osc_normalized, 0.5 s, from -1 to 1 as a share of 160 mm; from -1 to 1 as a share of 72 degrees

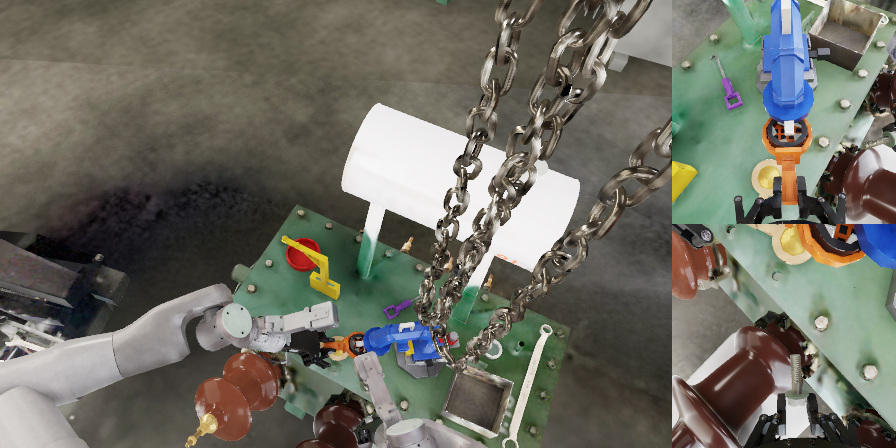R 316 3 81, 20 30 -93, 71 -70 -7, 20. L 407 140 138, 38 -58 -72, -84 -54 -1, 14. Camera 149 0 1107, 47 22 -86, 43 -90 0

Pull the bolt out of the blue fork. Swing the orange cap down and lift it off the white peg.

[0.272, 0.158, -0.152, -0.076, -0.008, 0.101, 1.00, -0.053, 0.100, -0.075, -0.046, -0.035, 0.000, 1.00]
